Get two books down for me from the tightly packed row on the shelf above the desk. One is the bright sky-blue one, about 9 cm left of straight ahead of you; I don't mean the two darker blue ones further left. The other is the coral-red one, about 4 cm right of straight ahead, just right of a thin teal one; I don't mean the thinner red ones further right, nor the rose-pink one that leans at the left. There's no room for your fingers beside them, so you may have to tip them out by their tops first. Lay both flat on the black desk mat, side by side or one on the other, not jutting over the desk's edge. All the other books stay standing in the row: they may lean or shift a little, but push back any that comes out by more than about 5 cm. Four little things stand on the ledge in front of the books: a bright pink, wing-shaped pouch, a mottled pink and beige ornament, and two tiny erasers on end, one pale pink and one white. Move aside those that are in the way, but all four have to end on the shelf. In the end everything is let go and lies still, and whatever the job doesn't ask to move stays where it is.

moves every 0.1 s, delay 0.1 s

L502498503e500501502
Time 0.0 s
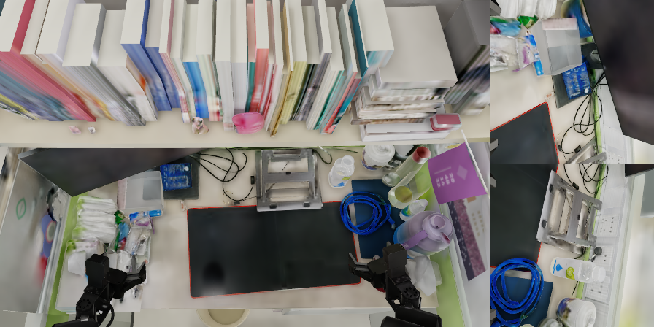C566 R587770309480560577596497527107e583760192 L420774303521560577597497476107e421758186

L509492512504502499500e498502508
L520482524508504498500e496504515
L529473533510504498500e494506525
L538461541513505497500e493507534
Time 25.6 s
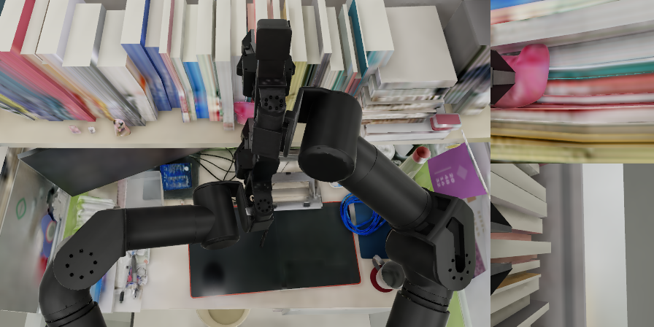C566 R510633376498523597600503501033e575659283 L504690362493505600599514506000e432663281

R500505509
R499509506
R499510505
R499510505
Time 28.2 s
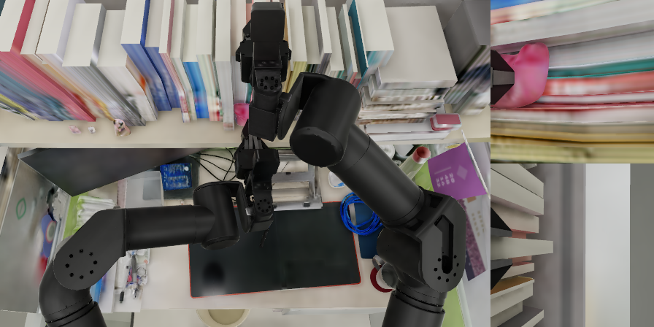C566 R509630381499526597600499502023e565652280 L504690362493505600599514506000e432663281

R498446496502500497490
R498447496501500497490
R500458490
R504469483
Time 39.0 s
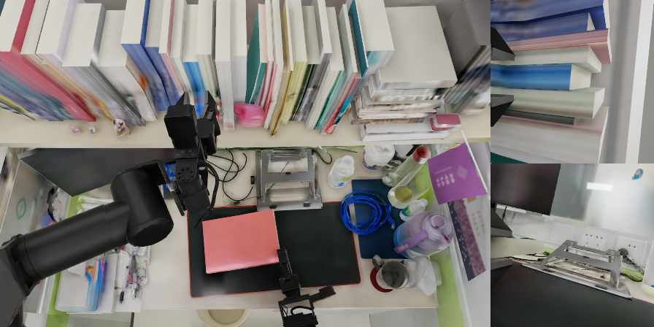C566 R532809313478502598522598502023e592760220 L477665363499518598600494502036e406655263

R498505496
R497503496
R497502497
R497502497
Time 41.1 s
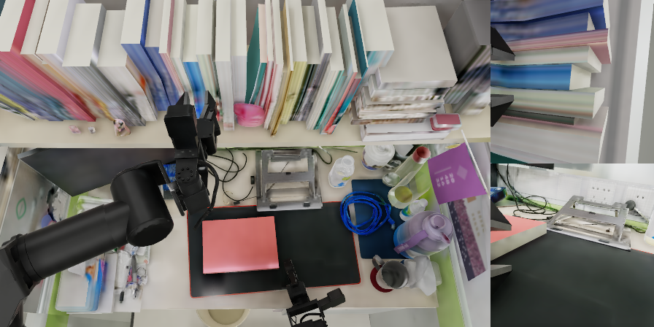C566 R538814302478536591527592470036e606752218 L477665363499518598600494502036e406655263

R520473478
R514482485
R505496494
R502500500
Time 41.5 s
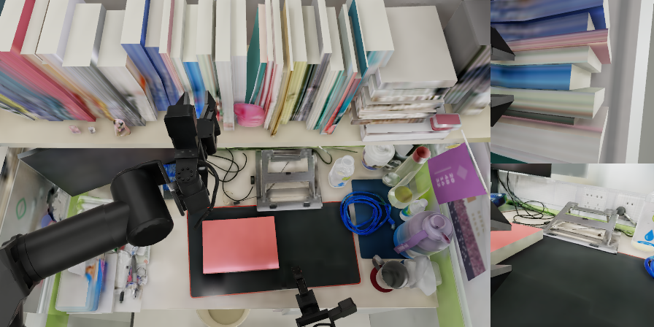C566 R543807297479536591527592470036e611748215 L477665363499518598600494502036e406655263

R503500500
R503500500
R502500501
R502500501
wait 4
L499500509
L499499517
L499501518
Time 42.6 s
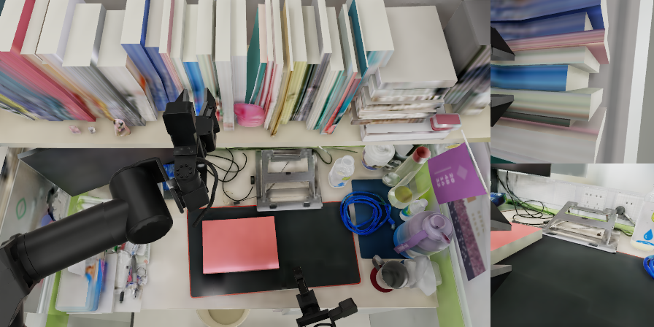C566 R543808297479536591527591470036e612747215 L477664366499518598600493502036e406655264

L500502510
L500502508
L501502509
L501502509
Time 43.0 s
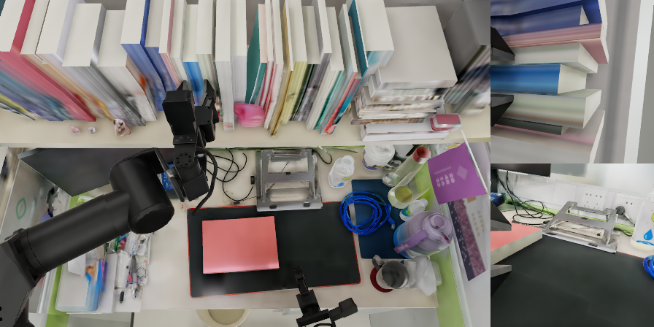C566 R543808297479536591527591470036e612747215 L477663370499518598600493502036e408655265

L500503508
L500503505
L500503505
L500503506
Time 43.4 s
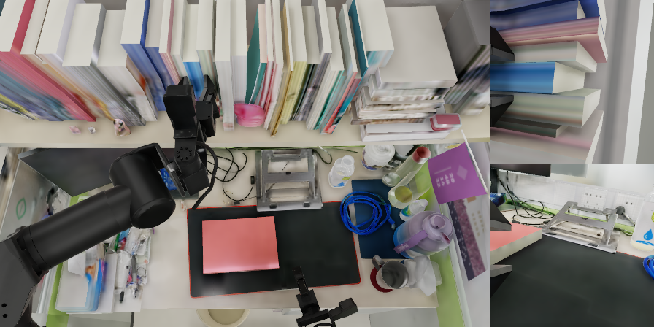C566 R543808297479536591527591470036e612747215 L477663372499518598600493502036e409655266

L500504507
L499504507
L499504505
L499504502
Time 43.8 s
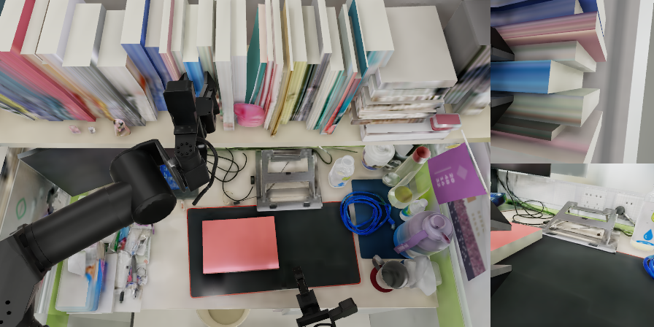C566 R543808297479536591527591470036e612747215 L477663374499518598600493502036e410655267

L500504501
L500504501
L500504501
L500504501
L500503501
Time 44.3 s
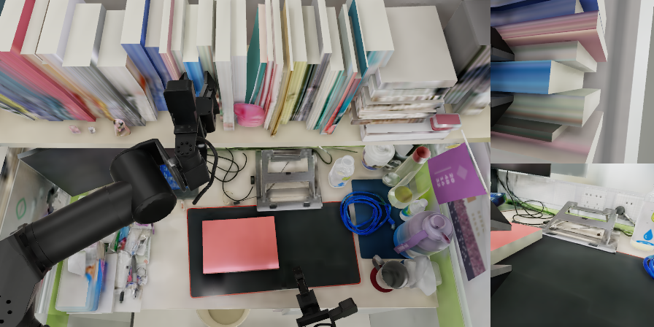C566 R543808297479536591527591470036e612747215 L477663374499518598600493502036e410655267

L500503501
L500502501
hold
hold
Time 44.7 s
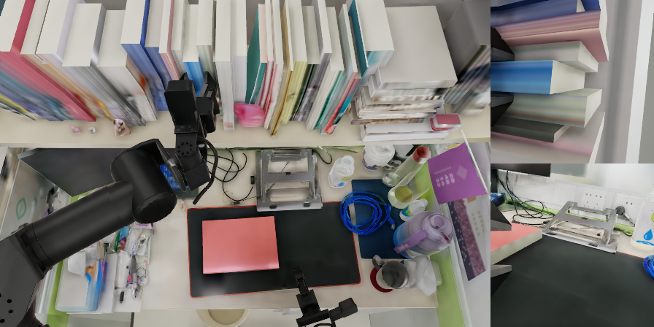C566 R543808297479536591527591470036e612747215 L477664374499518598600494502036e410655267

hold
L500501500499500500465
L500501500499500500465
L500500500500500499473
L500500500500500499472
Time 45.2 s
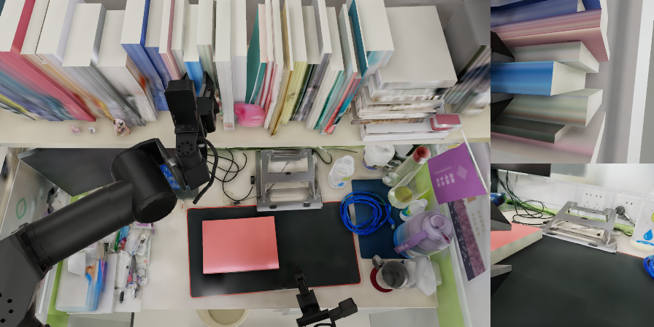C566 R543808297479536591527591470036e612747215 L477664374499518598600493502029e410655267

L500500500500500500472
L500499496
L499497493
L500498488
L500498487
L500498488
L500498490
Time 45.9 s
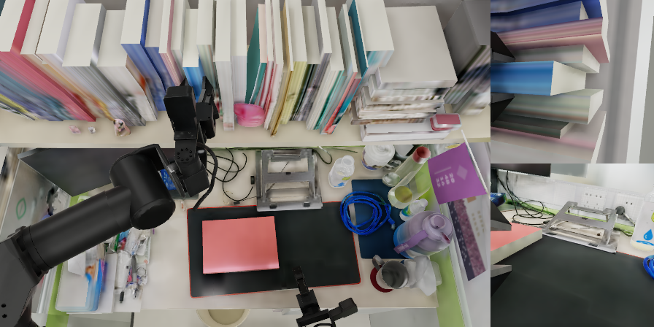C566 R543808297479536591527591470036e612747215 L476664370499519598600494502029e409655265

L500498491
L500498492
L501498493
L501498493
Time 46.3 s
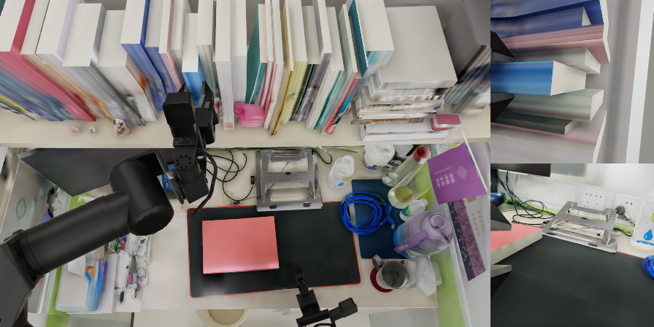C566 R543808297479536591527591470036e612747215 L476664368499519598600494502029e407655264

L500498493
L500498495
L501498497
L501498498
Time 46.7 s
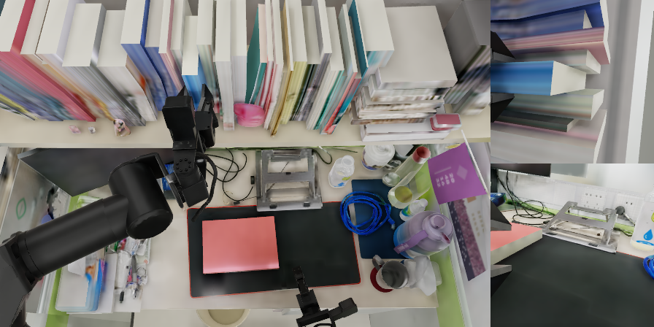C566 R543808297479536591527591470036e612747215 L476664366499519598600494502029e407655264

L501498498
L501498498
L501498498
L500498499
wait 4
L500499500500501500514
L500499500500500500511
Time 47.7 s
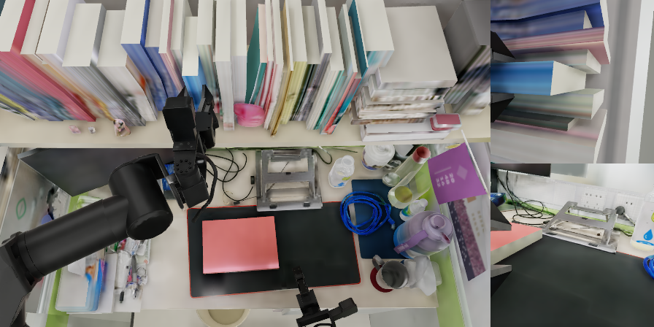C566 R543808297479536591527591470036e612747215 L476664366499519598600494502030e407655264

L500499500500500499510
hold
hold
hold
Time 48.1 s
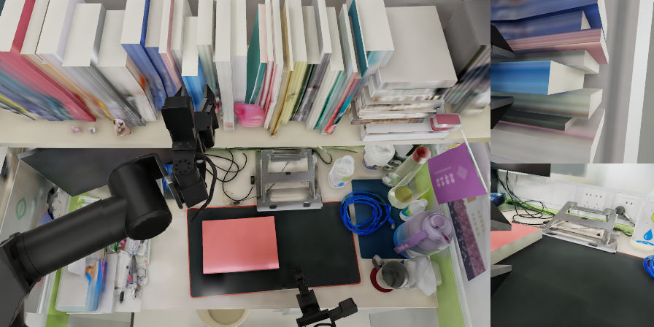C566 R543808297479536591527591470036e612747215 L476663366499518598600493502039e406655264

hold
L500501505
L500501508
L500502508
L500502507
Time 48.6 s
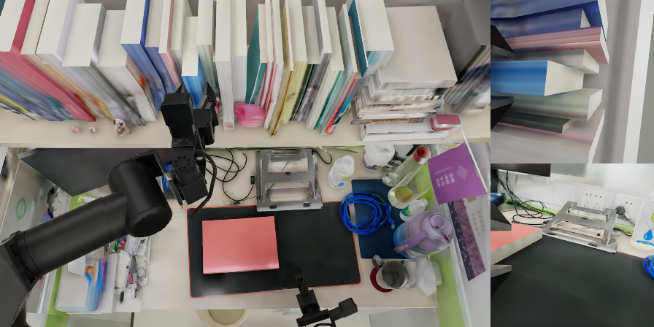C566 R543808297479536591527591470036e612747215 L476664368500519598600492502039e407655264

L500502506
L500501506
L500502506
L500501505
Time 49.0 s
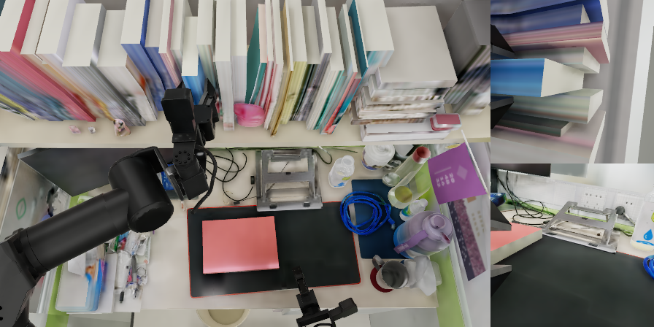C566 R543808297479536591527591470036e612747215 L476664370500519598600492502039e408655265

L500501503
hold
hold
hold
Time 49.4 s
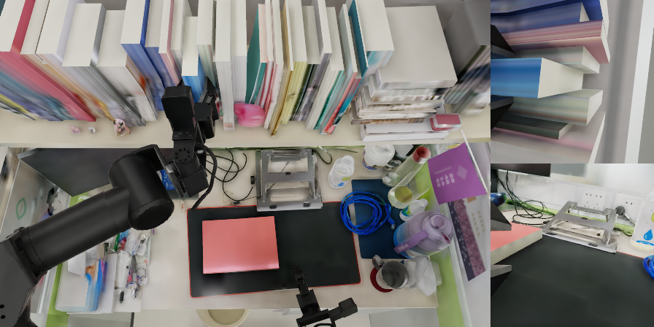C566 R543808297479536591527591470036e612747215 L476664371500519598600493502039e408655265

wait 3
L500501500500500501461
L500500500500500501461
L500500500500500500473
L499500500500500500473
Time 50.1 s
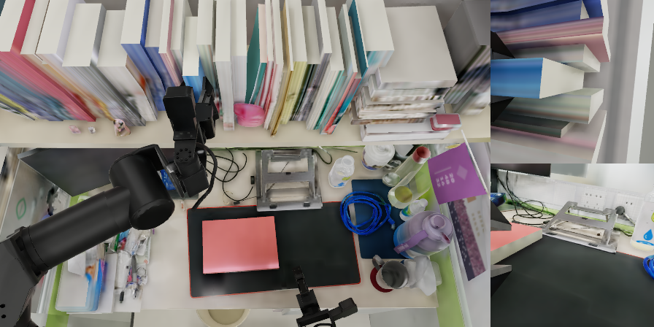C566 R543808297479536591527591470036e612747215 L477664371500519598600493501029e408655265

L499500500500500500472
L500499498
L500497496
L499496482
L499496470
L499496464
L499496464
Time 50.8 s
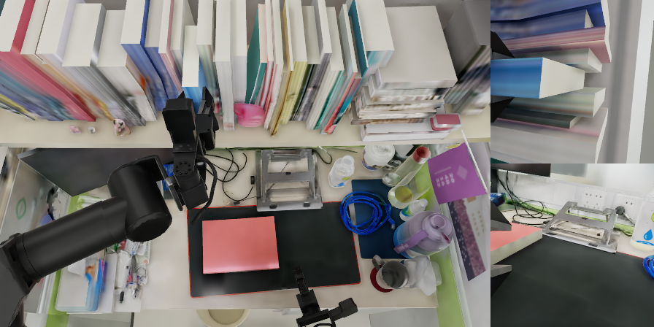C566 R543808297479536591527591470036e612747215 L477664361500520598600494501029e405655262

L499496464
L499495464
L499495464
L499495464
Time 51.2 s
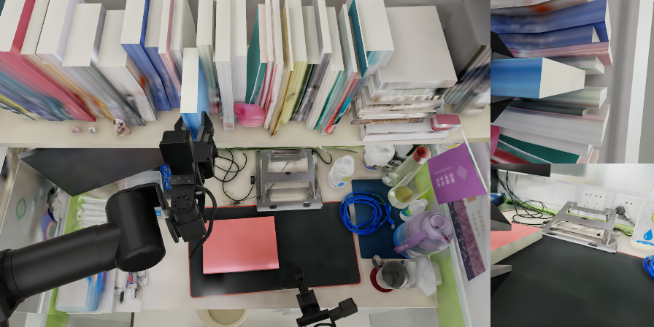C566 R543808297479536591527591470036e612747215 L477664347500520598600494501029e400655257

L498494464501501499490
L498494464501503499490
L498493463502505499490
L498493463502506499490
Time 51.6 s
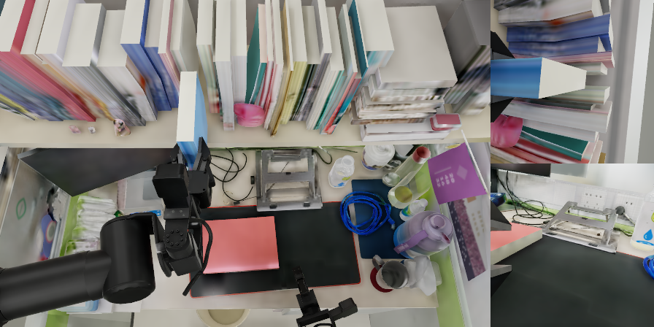C566 R543808297479536591527591470036e612747215 L476664333503520598600494498029e394656251

L497493463502506500490
L497493463502507500490
L497503470499507496490
L497511476498507493490
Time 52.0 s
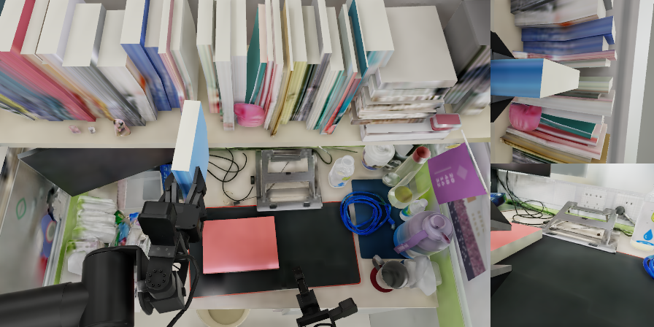C566 R543808297479536591527591470036e612747215 L475666319512522597599493489029e387661243

L497521486496506492490
L498527494494505491490
L498531498493504490490
L498531499493504490490
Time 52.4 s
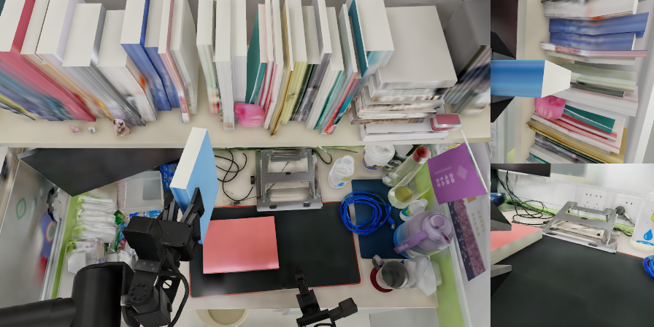C566 R543808297479536591527591470036e612747215 L475678315523529593596480482029e381670239

L498531499494503490490
L498531499495502490490
L500532498495500489490
L501532498495498488490
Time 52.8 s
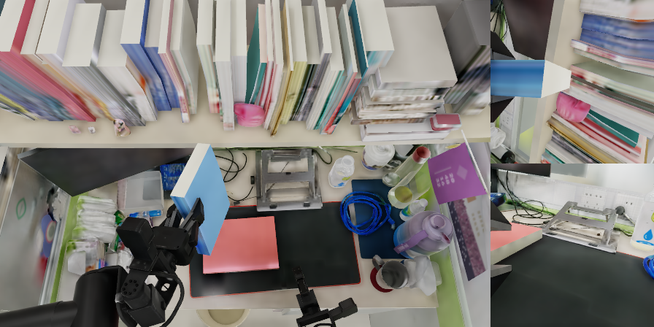C566 R543808297479536591527591470036e612747215 L474692314530533589592465482029e378679238

L503533498496497488490
L504534498497495487490
L505535497497494487490
L506537496496495487490e511527528
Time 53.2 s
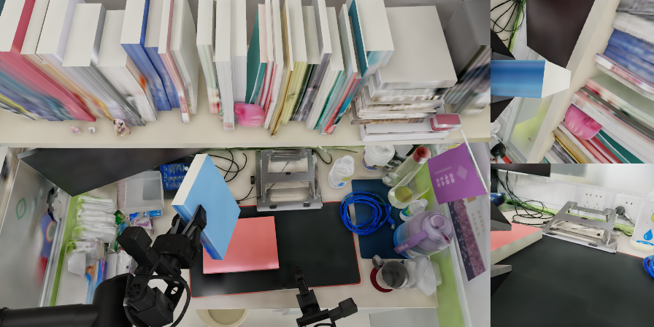C566 R543808297479536591527591470036e612747215 L475706314529531591585448491029e379687244

L506538497496495487490e513532528
L506537498497494487490
L506537497497494487490
L507537497496494487490
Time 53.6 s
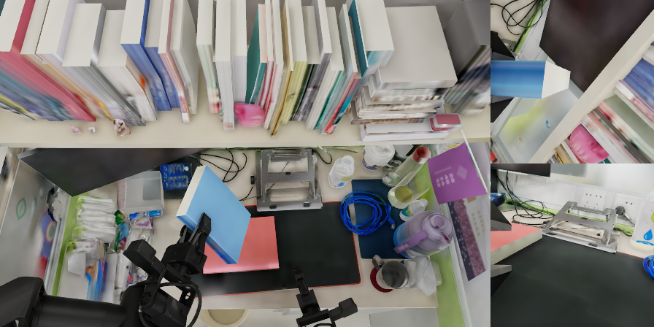C566 R543808297479536591527591470036e612747215 L477721313525529592574433500029e385699255

L506535498497494487490
L507534498498495487490e518545508
L506533498498494487490e517548499
L505532498498493486490
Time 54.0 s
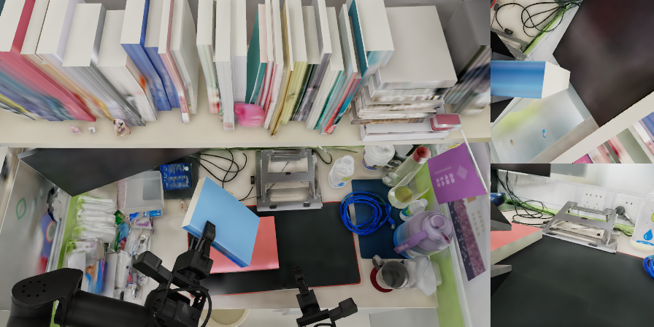C566 R543808297479536591527591470036e612747215 L478736312521529593562422510029e393716260

L506531499498494486490
L506531499498494486490e515545484
L505530499499493486490e515547477
L504531498498493486490
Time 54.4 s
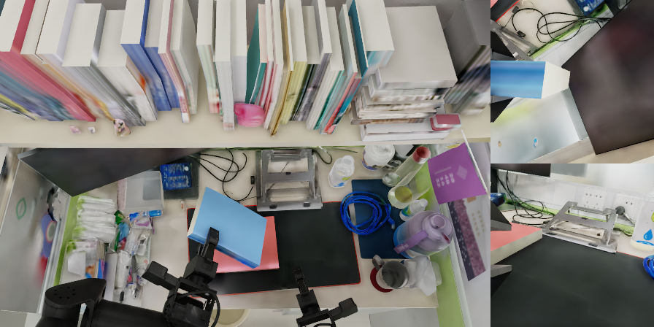C566 R543808297479536591527591470036e612747215 L480751312518529594545413519029e401733256

L505530498499493486490
L505529499499493486490e518533479
L505529499499493486490e517531476
L503531499498492486490
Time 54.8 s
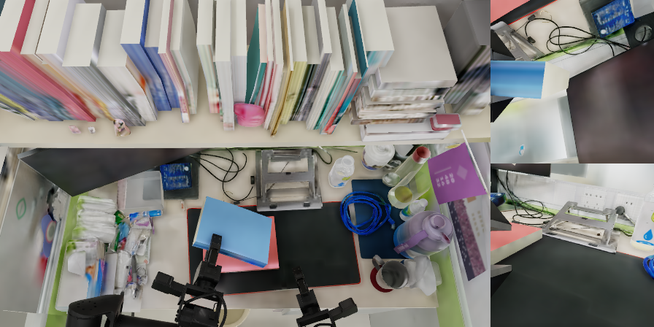C566 R543808297479536591527591470036e612747215 L482765311514530594526407526029e408747249

L505529499499493487490
L506528499499494487490
L503530498498493487490e511523463
L503528498499493487490e511521459
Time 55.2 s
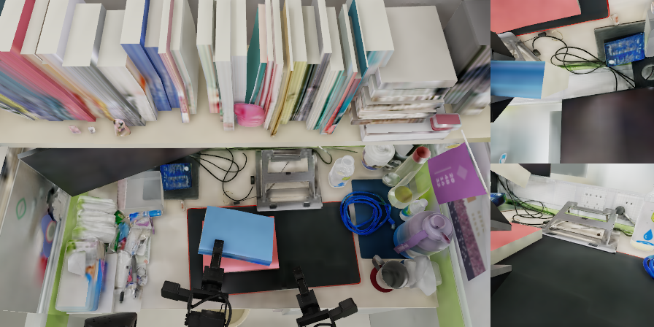C566 R543808297479536591527591470036e612747215 L484780310510531594507405531029e414756238

L503527499500494489490
L501527499500494491490
L499513502500496495490e509510469
L499511502501498497490e508508473
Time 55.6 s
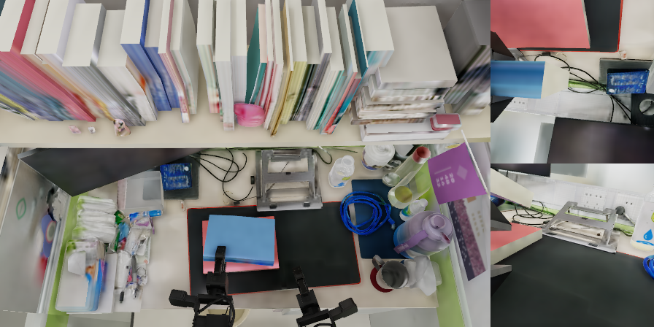C566 R543808297479536591527591470036e612747215 L486793309508533594494406534029e418762225

L499513503503498498490
L499517501
L500505503
L500502504e506503490
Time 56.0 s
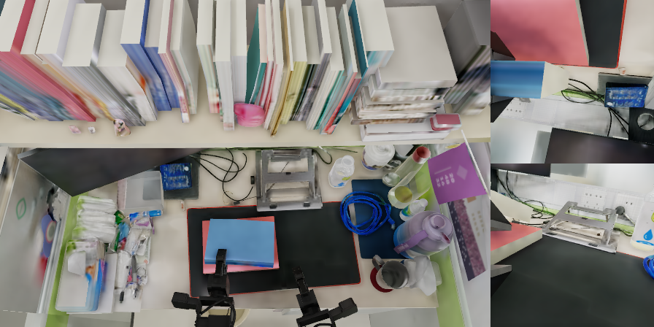C566 R543808297479536591527591470036e612747215 L485800308508533594493406533029e421764217

L501503504e507503489
L500504502
L500501503
L501499504
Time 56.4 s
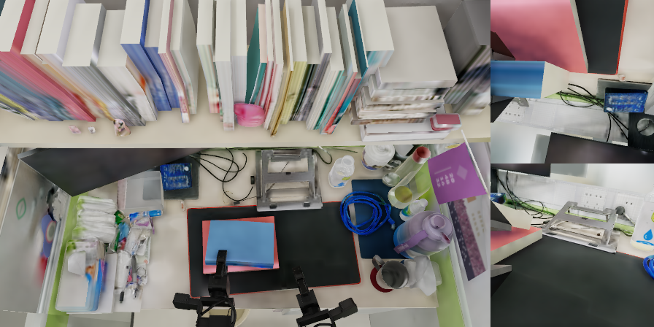C566 R543808297479536591527591470036e612747215 L486804308507532594493406533029e422764215

L501499504
L500499504
L500500503
L500501502
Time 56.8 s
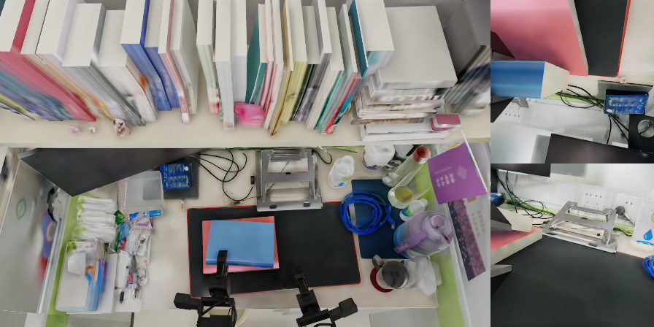C566 R543808297479536591527591470036e612747215 L486805309508531595492405531029e423765214

hold
hold
hold
L500499502
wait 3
L500505501493499500524
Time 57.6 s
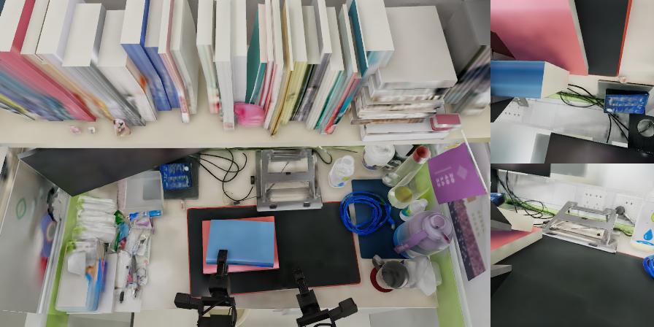C566 R543808297479536591527591470036e612747215 L486805309507530595492405531029e423765215

L500510501486499501524
L501513499482500502520
L501508501483501502505
L500503495487501501500
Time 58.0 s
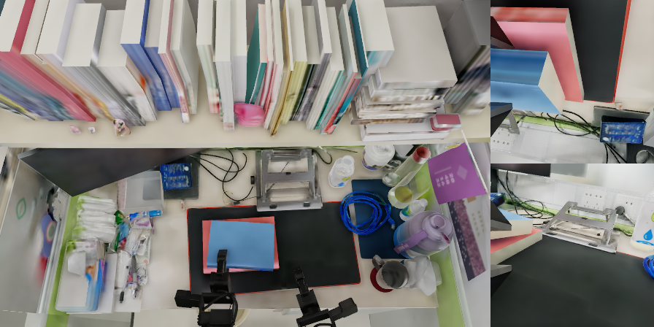C566 R543808297479536591527591470036e612747215 L486812308506554584493417555053e423765219

L499500489490500501500e499500501
L499498482494500501500e500501488
L498495480
L486479485501508500500
